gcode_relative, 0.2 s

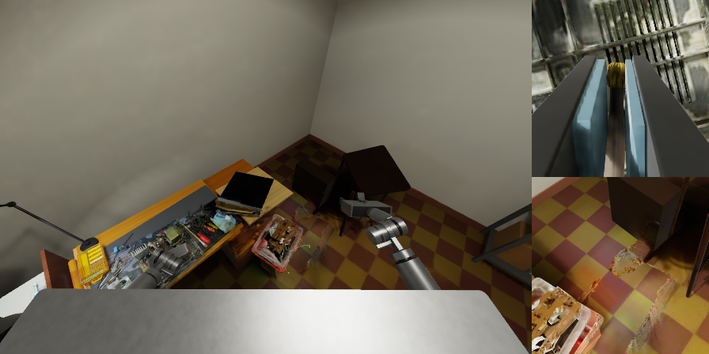R 547 -389 291, 77 1 -64, 0 -100 -3, 82. L 386 422 38, 30 18 -94, 52 -86 0, 6. Base. Camera 72 0 951, 69 -1 -73, 0 -100 1

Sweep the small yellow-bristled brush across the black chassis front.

T2 G91 G1 X14.6 Y-8.0 Z-2.6 A0.4 B0.0 C-0.2 S0.0
